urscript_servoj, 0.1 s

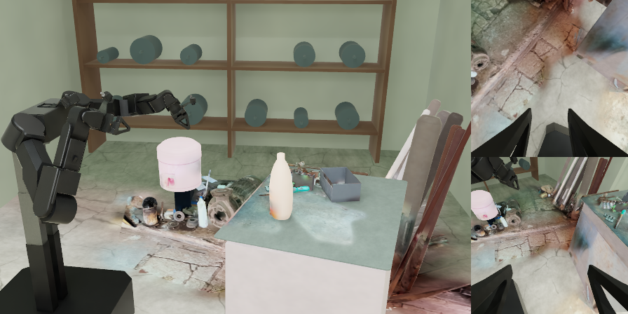R joints -53 39 8 -128 -87 -6 87, 469 -149 289, 47 77 -43, 86 -52 3, 85. L joints 64 -63 -54 108 57 59 -88, 580 407 136, 49 18 -85, 36 -93 1, 40. Torso joints 100. Base. Camera 1135 -1758 787, -14 93 -34, 99 15 0
servoj([-0.9297, 0.6733, 0.1408, -2.2320, -1.5102, -0.0994, 1.5236]) # right
rq_move(39) # right
servoj([1.1136, -1.0971, -0.9355, 1.8936, 0.9933, 1.0253, -1.5441]) # left
rq_move(154) # left
set_torso([0.100])
set_base([0.000, 0.000, 0.0000])

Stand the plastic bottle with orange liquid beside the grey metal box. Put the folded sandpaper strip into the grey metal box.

servoj([-0.9222, 0.6743, 0.1448, -2.2261, -1.5102, -0.1001, 1.5237]) # right
rq_move(41) # right
servoj([1.1136, -1.0971, -0.9406, 1.8878, 0.9957, 1.0232, -1.5441]) # left
set_base([0.000, 0.000, -0.0002])
